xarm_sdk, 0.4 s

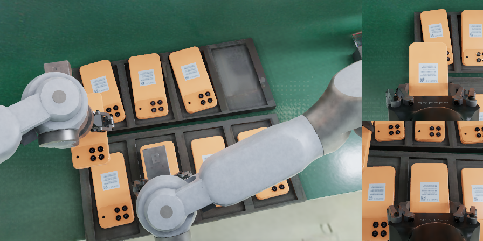R 311 51 48, 35 -1 -94, 3 -100 2, 77. L 424 192 115, 20 1 -98, 2 -100 0, 77. Camera 101 43 1022, 33 -5 -94, -16 -99 0
right.set_servo_cartesian([310.8, 50.7, 47.7, 178.8, -20.4, 2.2])
right.set_gripper_position(643)
left.set_servo_cartesian([424.0, 191.8, 115.2, -179.9, -11.8, 1.1])
left.set_gripper_position(644)

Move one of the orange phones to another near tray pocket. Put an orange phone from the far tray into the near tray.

right.set_servo_cartesian([314.1, 52.5, 39.2, 178.9, -20.3, 2.1])
right.set_gripper_position(298)
left.set_servo_cartesian([424.0, 191.8, 115.2, -179.9, -11.8, 1.0])
left.set_gripper_position(299)
